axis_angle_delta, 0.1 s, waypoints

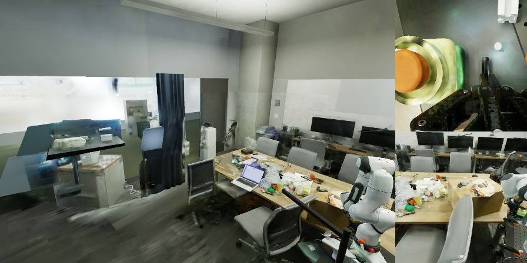R 155 -159 25, -44 -15 -89, 24 93 -28, 8. Camera -878 1262 1215, 96 -12 -26, -12 -99 0

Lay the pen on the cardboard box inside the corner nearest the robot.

position: -0.3 0.7 2.3; rotation: 0.28 0.46 0.84 1.4; gripper: 0.0
